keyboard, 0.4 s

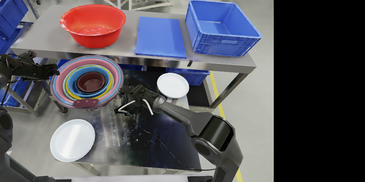R -9 625 340, -17 96 22, -92 -7 -38, 23. L -392 527 475, 18 81 56, -92 34 -20, 47. Camera 701, 4 80 60, 100 -4 0

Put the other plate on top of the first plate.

R> a71 s59 k8 e8 j8
